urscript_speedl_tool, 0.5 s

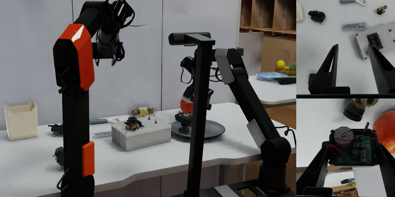R 233 455 1582, 11 91 41, -73 -21 66, 65. L -140 206 1191, -17 65 74, 98 1 21, 43. Camera 528, 0 26 96, 100 0 0

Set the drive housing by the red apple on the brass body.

speedl(in_tool([0.087, 0.064, -0.052, -0.26, 0.21, 0.20]), a=5) # right
rq_move(116) # right
speedl(in_tool([0.000, 0.000, 0.000, 0.00, 0.00, 0.00]), a=5) # left
rq_move(135) # left
